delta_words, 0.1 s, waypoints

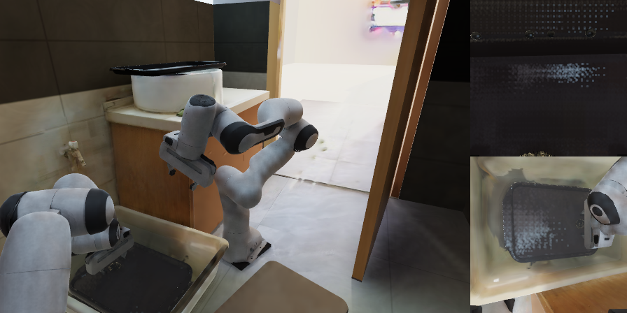R -171 406 800, -30 94 17, -81 -34 48, 78. L -496 837 872, 1 100 -2, 48 2 88, 75. Camera 864, 0 38 93, 100 0 0

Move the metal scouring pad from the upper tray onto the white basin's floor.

R up 1 tipaway 0 L right 10 up 4 near 7 tipaway 1 ccw 1 close 6
